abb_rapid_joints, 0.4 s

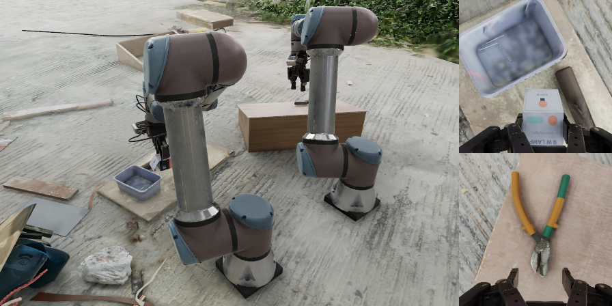R joints 51 -66 80 -90 -93 -117, 532 -509 187, -22 13 -97, -96 17 24, 64. L joints 73 -73 111 -128 -89 83, 549 208 79, 0 0 -100, 99 -17 0, 52. Camera -504 709 845, 66 -52 -54, -61 -79 1
T_ROB_R: MoveAbsJ [51.3,-65.7,80.3,-89.9,-92.6,-117.2], vmax, fine, tool0;
T_ROB_R: g_MoveTo 63.7;
T_ROB_L: MoveAbsJ [72.6,-72.8,111.1,-128.3,-89.4,83.1], vmax, fine, tool0;
T_ROB_L: g_MoveTo 52.3;

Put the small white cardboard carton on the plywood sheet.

T_ROB_R: MoveAbsJ [49.3,-64.3,82.2,-92.8,-93.3,-118.2], vmax, fine, tool0;
T_ROB_R: g_MoveTo 63.8;
T_ROB_L: MoveAbsJ [72.6,-72.9,111.1,-128.1,-89.4,83.0], vmax, fine, tool0;
T_ROB_L: g_MoveTo 12.8;
